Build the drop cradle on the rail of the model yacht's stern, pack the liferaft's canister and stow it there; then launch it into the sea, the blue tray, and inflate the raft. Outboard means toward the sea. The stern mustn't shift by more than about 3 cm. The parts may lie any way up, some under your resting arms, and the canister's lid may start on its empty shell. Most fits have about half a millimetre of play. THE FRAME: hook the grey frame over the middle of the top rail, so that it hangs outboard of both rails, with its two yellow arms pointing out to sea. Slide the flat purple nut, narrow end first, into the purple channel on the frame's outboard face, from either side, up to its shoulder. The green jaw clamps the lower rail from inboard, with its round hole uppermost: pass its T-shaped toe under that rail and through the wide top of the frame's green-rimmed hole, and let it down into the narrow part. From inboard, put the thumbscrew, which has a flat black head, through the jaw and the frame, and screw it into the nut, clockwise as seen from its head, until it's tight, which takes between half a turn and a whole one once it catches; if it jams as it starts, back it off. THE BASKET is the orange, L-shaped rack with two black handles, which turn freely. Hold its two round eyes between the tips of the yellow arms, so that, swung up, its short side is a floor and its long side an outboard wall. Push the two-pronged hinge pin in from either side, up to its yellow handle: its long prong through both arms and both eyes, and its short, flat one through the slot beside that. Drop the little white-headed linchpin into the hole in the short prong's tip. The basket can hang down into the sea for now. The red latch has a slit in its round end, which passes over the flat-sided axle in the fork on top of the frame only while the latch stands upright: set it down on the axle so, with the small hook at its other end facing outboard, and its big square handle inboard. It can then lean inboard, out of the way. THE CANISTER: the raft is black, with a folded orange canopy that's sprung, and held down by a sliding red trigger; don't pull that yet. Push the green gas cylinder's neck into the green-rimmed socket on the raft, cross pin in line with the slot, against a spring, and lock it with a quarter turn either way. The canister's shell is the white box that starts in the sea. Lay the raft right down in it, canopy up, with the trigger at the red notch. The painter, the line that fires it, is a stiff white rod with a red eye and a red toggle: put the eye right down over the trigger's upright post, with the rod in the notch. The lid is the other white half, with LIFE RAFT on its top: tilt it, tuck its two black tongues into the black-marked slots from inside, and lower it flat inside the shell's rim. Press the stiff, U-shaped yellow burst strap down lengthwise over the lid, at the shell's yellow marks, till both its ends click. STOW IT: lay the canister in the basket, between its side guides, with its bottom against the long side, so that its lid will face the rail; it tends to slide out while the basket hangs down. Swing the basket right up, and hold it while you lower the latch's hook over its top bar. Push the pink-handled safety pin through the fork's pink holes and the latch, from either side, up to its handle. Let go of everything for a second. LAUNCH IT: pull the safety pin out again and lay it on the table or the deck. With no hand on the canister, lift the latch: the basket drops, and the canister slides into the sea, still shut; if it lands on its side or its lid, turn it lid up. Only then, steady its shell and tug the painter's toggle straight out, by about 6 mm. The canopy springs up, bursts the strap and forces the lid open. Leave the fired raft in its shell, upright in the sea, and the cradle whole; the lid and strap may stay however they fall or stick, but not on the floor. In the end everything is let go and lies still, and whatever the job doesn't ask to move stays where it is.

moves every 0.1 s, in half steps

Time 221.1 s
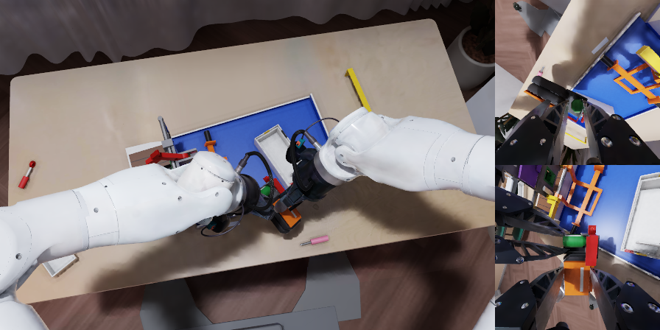C572 R519719297451584477560552560041e592610273 L507719303538591516422522558019e422621258

L500500502477480476490
L500500502477480476490
L500500502477482476490
L502500502479482479490
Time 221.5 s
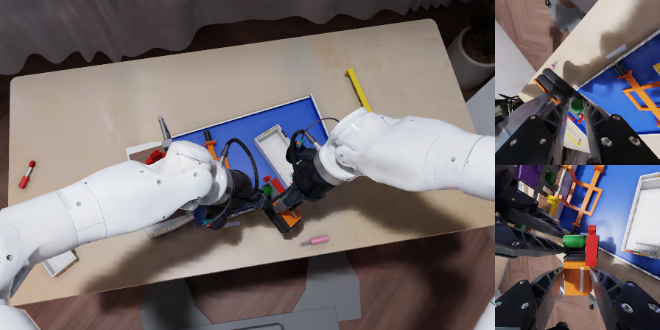C572 R519719297451584477560552560041e592610273 L507719303551586507421544542019e418625256

L502500502488488488490
L500500500497496495490e493512495
Le494508497
hold
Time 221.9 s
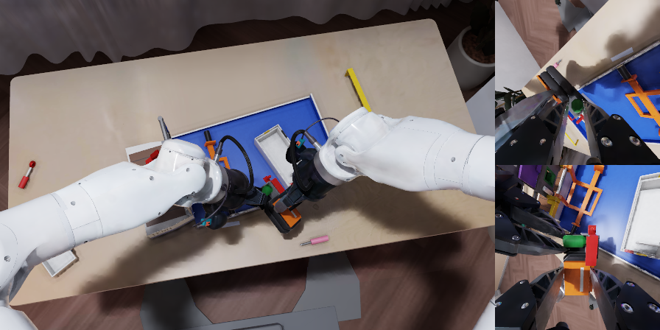C572 R519719297451584477560552560041e592610273 L507719303554584506421548538019e417627255

hold
hold
L500500500500500500514
L500500500500500500506
hold
